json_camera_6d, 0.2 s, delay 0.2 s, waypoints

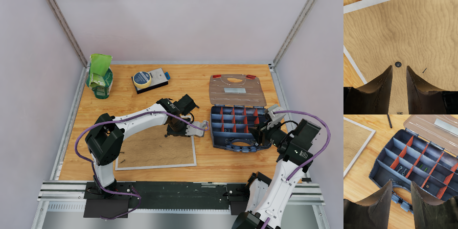R 323 53 819, -45 -49 75, 87 -45 23, 30. L 21 86 959, 30 45 84, -21 89 -40, 19. Camera 969, -2 -49 -87
{"right": {"position": [0.323, 0.053, 0.819], "rotation": [-0.222, -0.748, -0.626, 0.865, -0.447, 0.227], "gripper": 0.030}, "left": {"position": [0.021, 0.086, 0.959], "rotation": [0.932, 0.058, -0.358, -0.210, 0.892, -0.401], "gripper": 0.019}}

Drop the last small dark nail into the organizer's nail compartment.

{"right": {"position": [0.323, 0.052, 0.819], "rotation": [-0.217, -0.744, -0.632, 0.864, -0.448, 0.230], "gripper": 0.030}, "left": {"position": [-0.019, 0.105, 0.951], "rotation": [0.928, 0.213, -0.305, -0.332, 0.845, -0.420], "gripper": 0.019}}
